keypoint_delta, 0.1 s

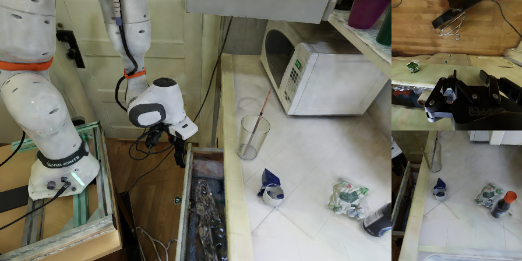R -48 692 532, 13 99 -10, 3 9 100, 67. Camera 555, 0 70 71, 100 0 0

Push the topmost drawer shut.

R569518496546486491552489499
